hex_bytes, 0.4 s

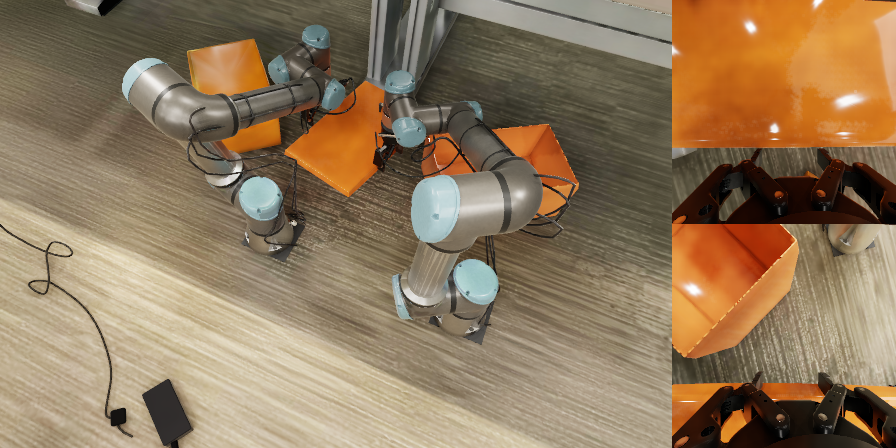R 161 1135 930, 0 100 -1, -64 -1 -77, 88. L -58 1132 1114, -1 100 1, -64 0 -77, 87. Camera 1298, 0 85 53, 100 0 0

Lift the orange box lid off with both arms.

8047FDBC380080080000080E7FBBC0800800800005
